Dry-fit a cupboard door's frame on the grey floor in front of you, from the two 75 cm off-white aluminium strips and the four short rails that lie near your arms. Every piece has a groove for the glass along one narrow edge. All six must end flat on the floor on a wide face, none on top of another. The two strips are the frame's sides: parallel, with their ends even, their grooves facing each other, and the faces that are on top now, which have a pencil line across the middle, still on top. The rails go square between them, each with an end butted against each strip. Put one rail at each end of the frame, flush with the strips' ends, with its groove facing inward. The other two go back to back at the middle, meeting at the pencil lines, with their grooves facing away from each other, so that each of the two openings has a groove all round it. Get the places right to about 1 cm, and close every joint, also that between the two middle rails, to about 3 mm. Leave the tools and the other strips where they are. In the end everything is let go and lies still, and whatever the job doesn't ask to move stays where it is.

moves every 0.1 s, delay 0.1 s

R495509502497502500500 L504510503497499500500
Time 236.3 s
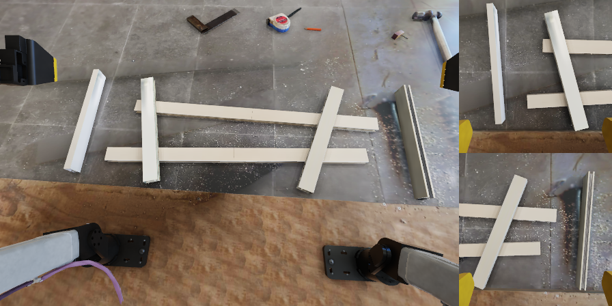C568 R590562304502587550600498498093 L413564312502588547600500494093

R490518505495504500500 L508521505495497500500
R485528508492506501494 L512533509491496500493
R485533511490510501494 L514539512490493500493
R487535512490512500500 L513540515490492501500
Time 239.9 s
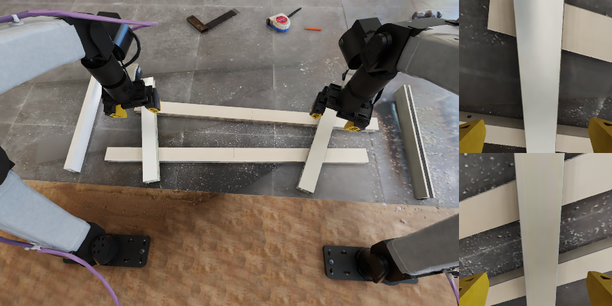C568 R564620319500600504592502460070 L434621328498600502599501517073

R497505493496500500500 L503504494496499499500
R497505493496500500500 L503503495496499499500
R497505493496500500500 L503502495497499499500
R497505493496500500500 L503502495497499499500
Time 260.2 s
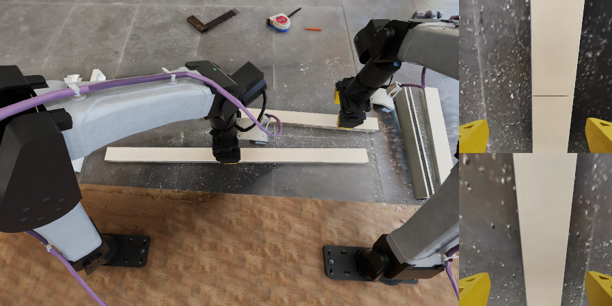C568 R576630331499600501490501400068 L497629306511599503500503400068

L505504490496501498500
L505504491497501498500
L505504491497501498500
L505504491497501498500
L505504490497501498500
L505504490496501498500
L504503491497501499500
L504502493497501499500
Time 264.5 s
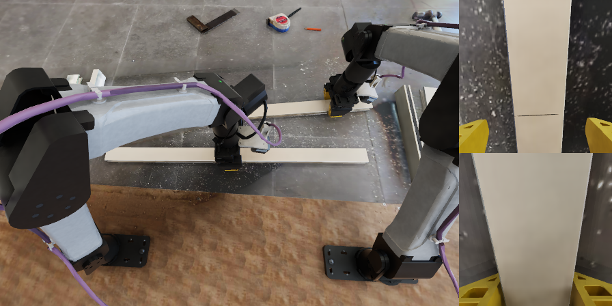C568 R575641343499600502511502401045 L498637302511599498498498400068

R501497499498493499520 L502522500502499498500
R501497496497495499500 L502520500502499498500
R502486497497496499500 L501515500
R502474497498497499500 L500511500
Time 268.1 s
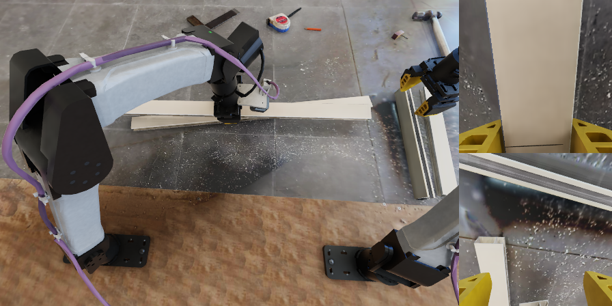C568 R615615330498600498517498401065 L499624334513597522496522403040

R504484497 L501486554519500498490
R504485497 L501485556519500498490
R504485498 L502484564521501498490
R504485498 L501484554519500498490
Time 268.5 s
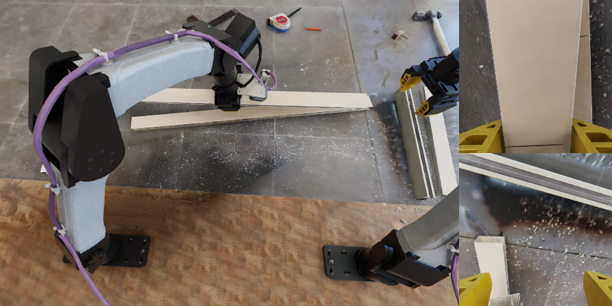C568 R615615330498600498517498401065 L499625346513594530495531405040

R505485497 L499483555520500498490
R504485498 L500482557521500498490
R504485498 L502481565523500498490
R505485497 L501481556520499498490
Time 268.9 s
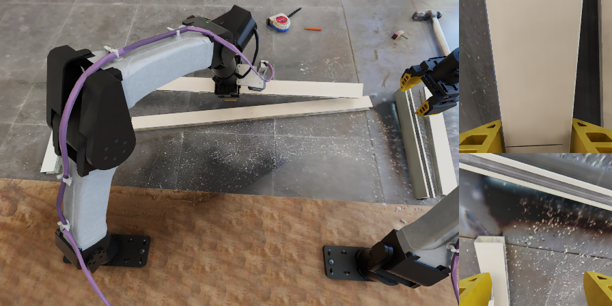C568 R615615330498600498517498401065 L499626355514592537494538408040

R504485498 L499479556521499498490
R504485498 L499478559521499498490
R505485498 L500477566524500497490
R504485498 L499477556521499497490
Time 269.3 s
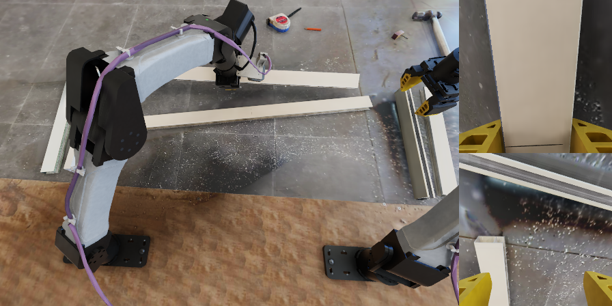C568 R615615330498600498517498401065 L500627368516587546493548413040

R504485498 L497480555521498498490
R505485498 L499480556521498498490
R505485498 L501480559522499497490
R504485498 L499479548520498497490
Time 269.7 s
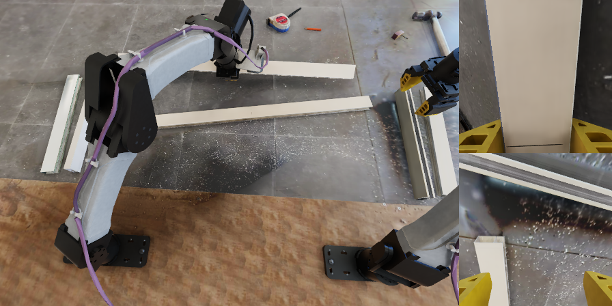C568 R615615330498600498517498401065 L500629379517583553492555417040

R504485498 L496483538517498498490
R504485498 L497484532516498498490
R505485498 L499486531516498497490
R505485498 L499488529515497497490
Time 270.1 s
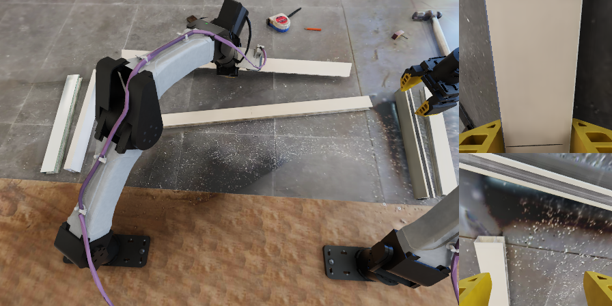C568 R615615330498600498517498401065 L499632383517581556491558419040

R504486498 L497490528514497497490
R504487497 L496492525513497498490
R504487497 L495493523512497499490
R504487498 L495495521512497499490
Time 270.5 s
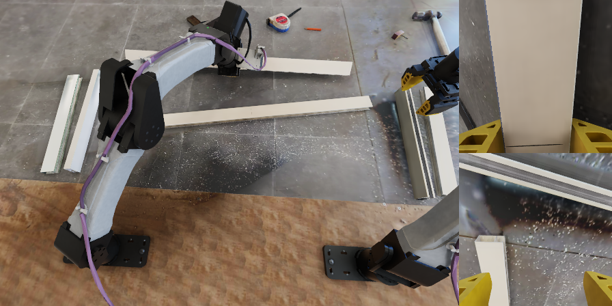C568 R615614330498600498517498401065 L500633385518579559492561421040

R504487498 L494496520511496499490
R504488498 L494494520511496499490
R504488498 L495489520511496498490
R504488498 L495486521511496498490
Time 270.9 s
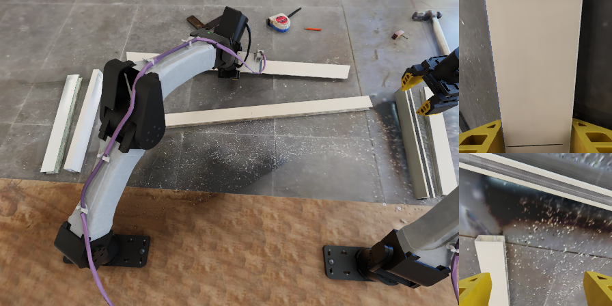C568 R615614330498600498517498402065 L500636385518579558491560421040

R504488498 L495485520511496498490
R504488498 L495485520511496498490
R504488498 L495485520511496498490
R504488498 L494485520511496499490
R504489498 L494485519511497499490
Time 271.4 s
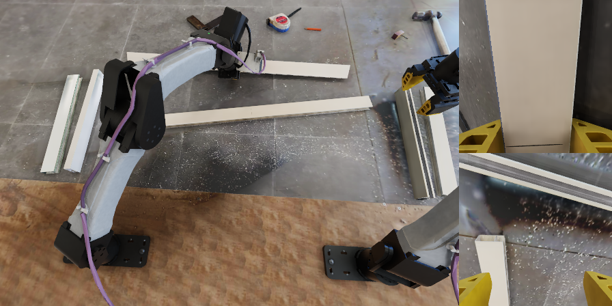C568 R616613330498600499517499401065 L500636385518579559492561421040

R503492499 L494485519511497499490
R502497500 L494485519511496498490
L495484520511496498490
L495482520511496498490
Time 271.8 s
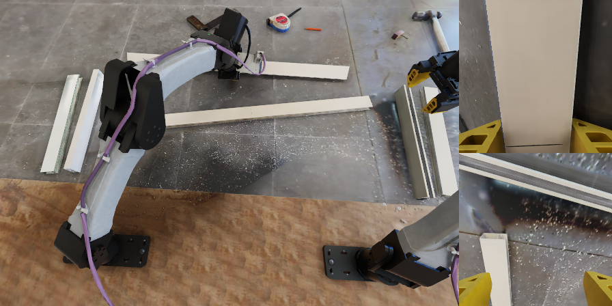C568 R616611330499600500517501401065 L500637385518579559491561421040

L495482520511496498490
L495482520511496498490
L495482520511496498490
R501502500 L495482520511496498490
R501502500 L495481520511496498490
R500502500 L496483519510497498490
R500502499 L497484516509498498490
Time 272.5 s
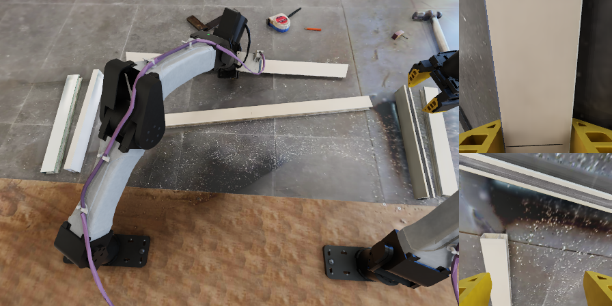C568 R616610330499600501517501401065 L499636386517578561492562422040

R500502500 L500486513508499498490
R500502500 L502486512508499498490
R500502500 L502487511507499498490
R500502500 L502487510507499498490
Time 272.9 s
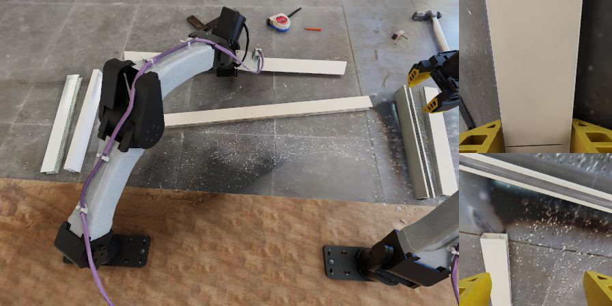C568 R616610330499600501517501401065 L498636387516577562493563423040

R500502500 L502487510507499498490
R500502500 L502487510507499498490
R500502500 L502487510507499498490
R500502500 L505489512507499498490
R500502500 L508492513507499498490
R500502500 L508496513506500498490
R500502500 L510498513506500498490
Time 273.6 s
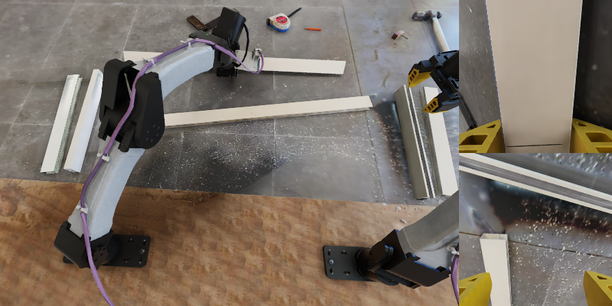C568 R616610330500600500517500401065 L498636388516576563494564424040

R500502500 L508499510505500498490
R500502500 L507500508505500499490
R500502500 L506499507504500499490
R500502500 L506499506504500499490
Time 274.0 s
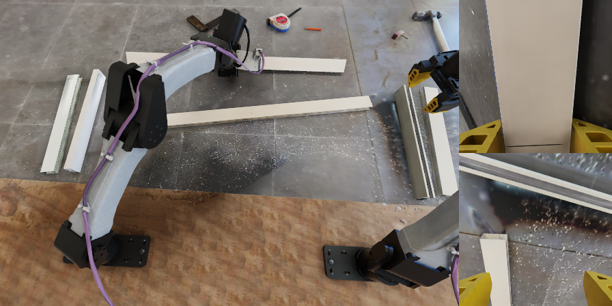C568 R616610330500600500517500401065 L499637390516575564495566425040

R500502500 L506499506504500499517
R500502500 L506499505504500499517
R500502500 L506500505503500499514
L505505500
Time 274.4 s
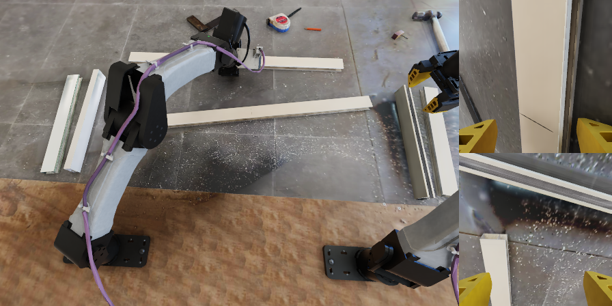C568 R616610330500600500517500401065 L499636391516573567495568427056

L504505500
L504505500
R488503501 L504505500
R476504502 L505506500
R463505502 L503500495
R453505503 L502494491
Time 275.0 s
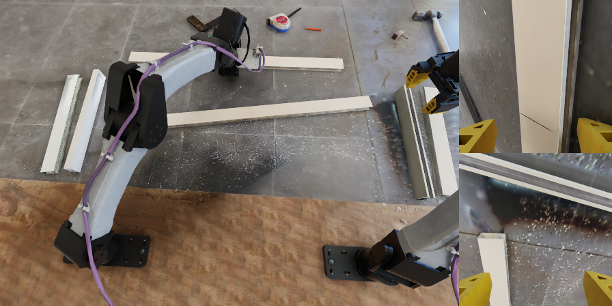C568 R613613329499600497518497402065 L499636391516573567495568427056

R449500507504503499500 L501489486
R465493508506504498500 L500490486
R468492508507505498500 L499482485
R465495508506505499500 L499475484
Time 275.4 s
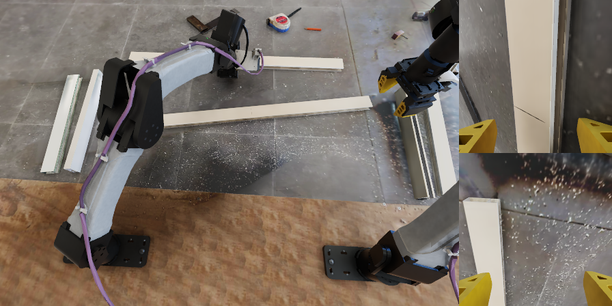C568 R600614330499600496519496402065 L498636389516573566495568427056

R457498506505505499500 L499468480
R462498507505504500500 L502467485
R462497506505504500500 L504458486503500498500
R462497506505505500500 L502454484503500498500
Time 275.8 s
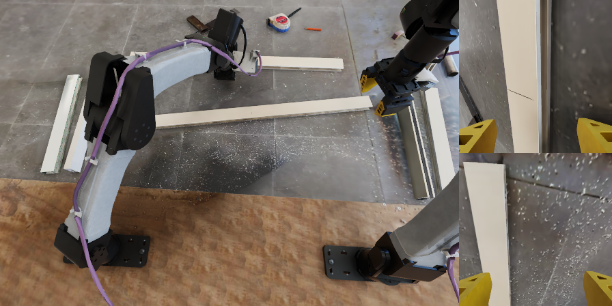C568 R588616331499600496519496402065 L496632385515574565494567426056

R455497506505505500500 L499451479
R461496505505504500500 L499458482
R460497504505504500500 L489465480499495499500
R461499504504505500500 L479475477496491499500
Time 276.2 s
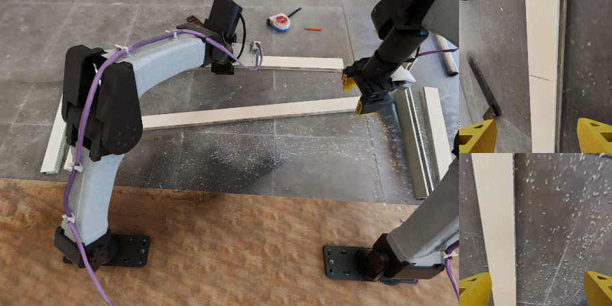C568 R576616332500600497518497402065 L495621381516572568495569428056

R456500504504505501500 L468481471493487500500
R462499504504504501500 L474482477495489500500
R462501505503505501500 L471483479495487499500
R460502507503505501500 L465486481495485499500
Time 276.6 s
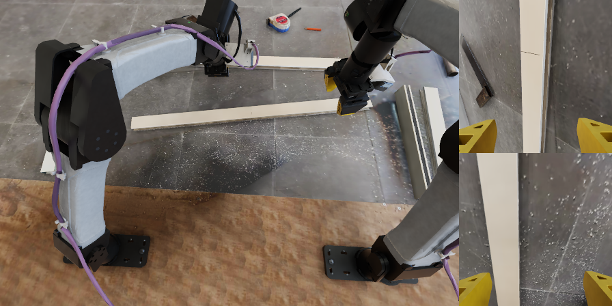C568 R566616332500600497517497401065 L490619375510576565499565424056

R453503508503505501500 L456491478493482499500
R460505507502504501500 L463490482495485499500
R460509505501504501500 L464489482495484499500
R460510506500505501500 L464489480495484498500
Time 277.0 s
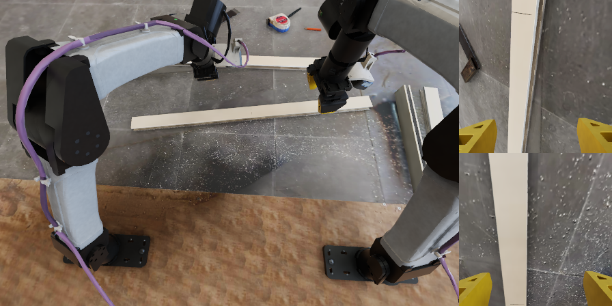C568 R553616333500600500516500401065 L479618371501579561511561421056

R454510507500505501500 L459491476493482498500
R460509504500504501500 L464491480494485499500
R461509499499504500500 L464490480495485499500
R461508499498505500500 L463492478494484498500
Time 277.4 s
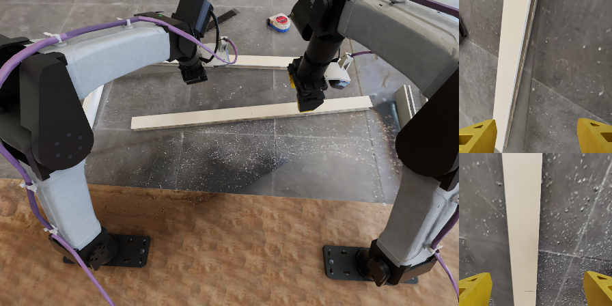C568 R541617335500600502515502401065 L469618367494582556522556420056

R455509501498505500500 L458493473493483498500
R463510497497504500500 L465492478494485498500
R464512494496504499500 L464492477494485498505
R464512494496504499500 L463493475494484498505
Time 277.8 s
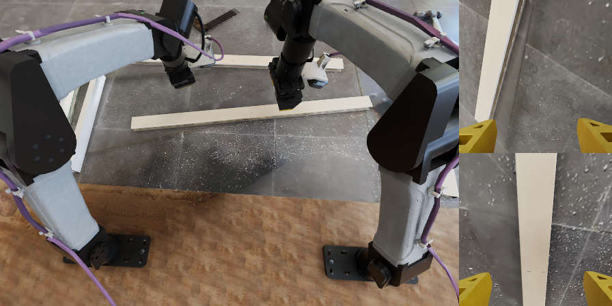C568 R530618338499600503514504401065 L459618363488585551532552421057

R457513497496504499500 L457494471492482498500
R461520495496503499500 L453493470492481497500
R469525494495503498500 L453493470492480497500
R479527493494504498500 L456495468492481496500
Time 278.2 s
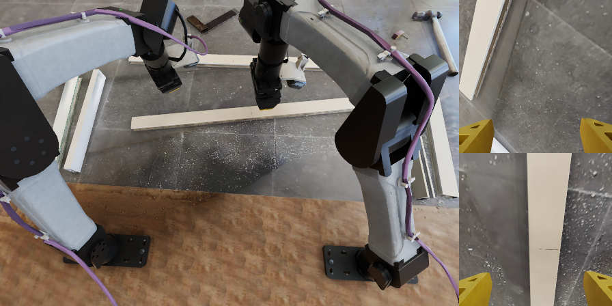C568 R517621339498600504513504401065 L445617357481588543548546425060

R486525496496504498500 L458496468491482496500
R491522496496503499500 L458497467491482495500
R492520495497502499500 L460496467491482494500
R493517496 L461497465491482493500
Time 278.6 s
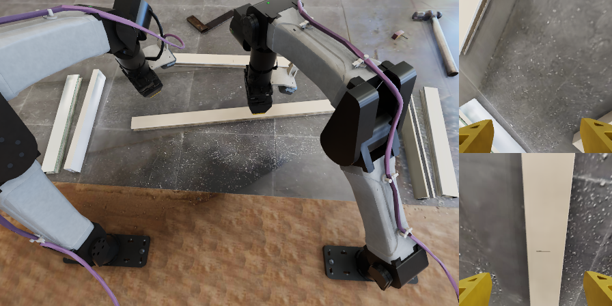C568 R515626340499600502511502401065 L430617352476591534562542433060

R493515496 L463496465491482492500
R493514496 L465497465491483492500
R493514496 L465498465492483492500
R493514496 L465498464492483491500
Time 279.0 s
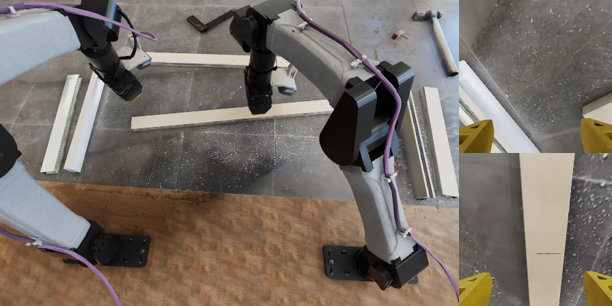C568 R515626340500600501510501401065 L418617347475593526573536442060

R493514496 L466498464492483491500
R493514496 L467497465492483490505
R493514496 L468497465492483490505
R493514496 L470498464492484490500
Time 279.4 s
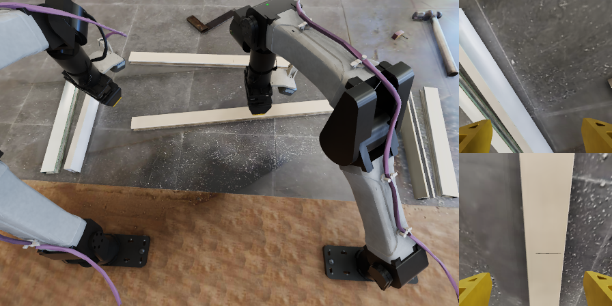C568 R515626340500600501510501401065 L404617341476595518584529455064

R493514496 L470497465493484489500
R493513496 L471496466494484489500
R495510497 L472495467494484489500
R497505499 L473494469495484488500
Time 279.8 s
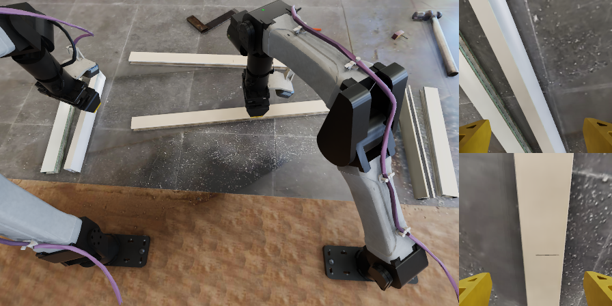C568 R513629339500600500510500400065 L390619333480598509593522469065

L473493471495484488500
L473493474496484488500
L473497475496484488500
L475503474495484487500
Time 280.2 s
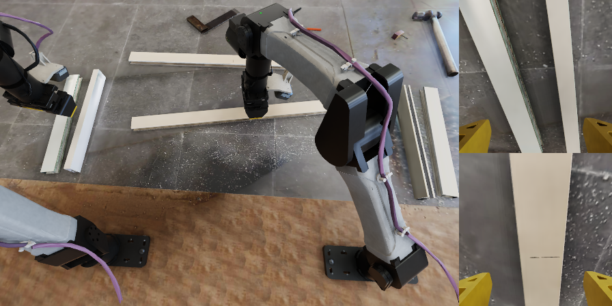C568 R513630339500600500510500400065 L375616326485599506598515488065

L479507475494486486500
L490505481495490488500
L497508485496492489500
L502511488496494489500
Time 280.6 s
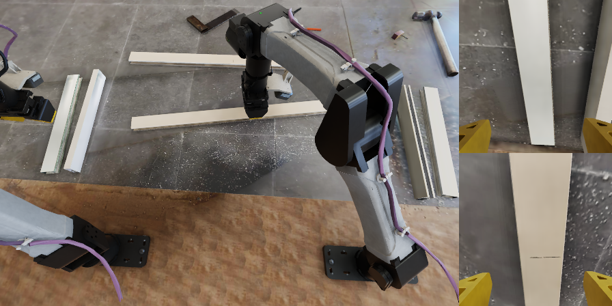C568 R513630339500600500510500400065 L365618321490600502600510500065

L502514489496494490500
L501514489497494491500
L502511491498495492500
L505510493498496493500
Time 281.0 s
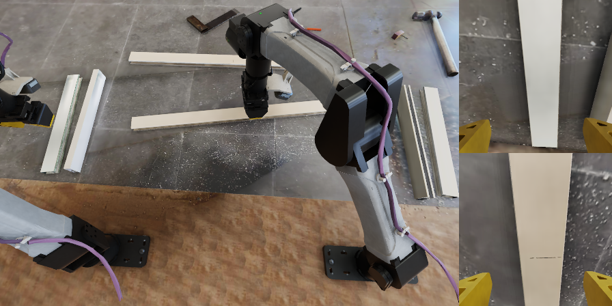C568 R513630339501600500510500400065 L363621319494600500600506504065

L508513495498497493500
L509515496498498493500
L510516496498498493500
L511516494498498493500
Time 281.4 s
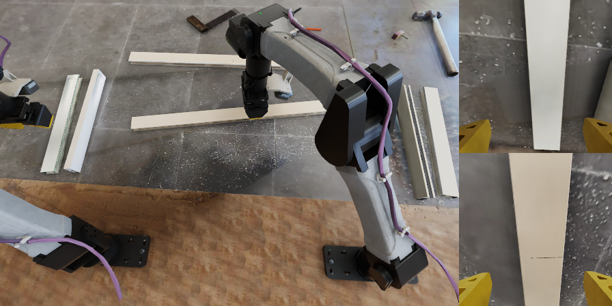C568 R513630339500600500510500400065 L362622319494600501600506505065

L511515493497498493500
L511512493497498493500
L510510494497498494500
L511509493497498493500
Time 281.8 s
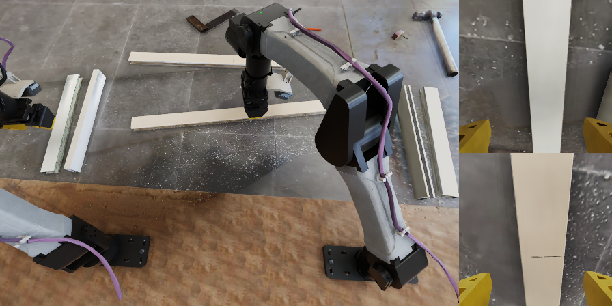C568 R513630339500600500510500400065 L362624319494600501600505505065

L511509493497498493500
L511509493497498493500
L511509493497498493500
L511509493497498494500
L510507493497498494500
L508505493498499495500
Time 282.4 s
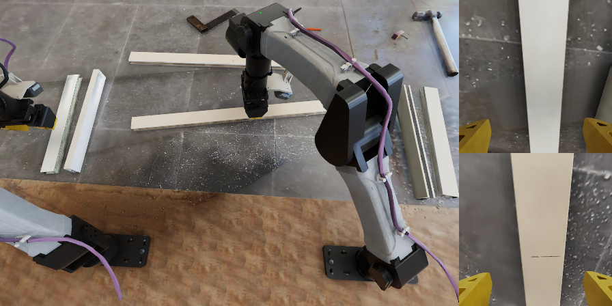C568 R513630339500600500510500400065 L363625319497600500600503506065

L507503494498499496500
L507503494498499497500
L507503494498499497500
L506502494498499497500
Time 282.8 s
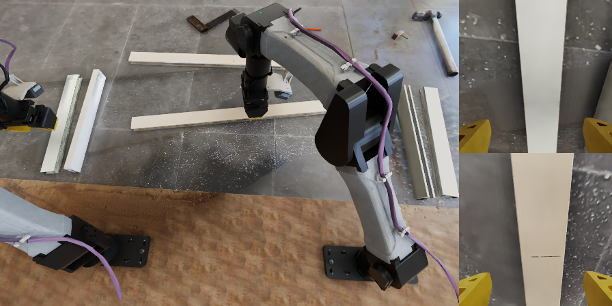C568 R513630339500600500510500400065 L363626318498600500600502506065

L506501496498499497500
L505501496498499497500
L505501496498499497500
L505501496498500497500
L505500496498500498500
L505500496
L505500496498499498500
L505500496
L505500496
L505500496
L505500496
R501509499 L505500496
R501517497 L505500496
